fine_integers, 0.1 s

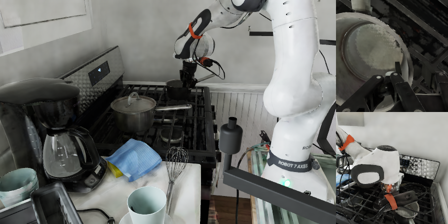R 418 -513 103, 13 -13 -98, -66 73 -18, 37. Camera 215 723 543, 22 -88 -42, -97 -24 0
41787,-51341,10291,-11020,28548,-2592,3655

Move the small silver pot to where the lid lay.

41112,-50598,15471,-11056,28622,-2385,3688
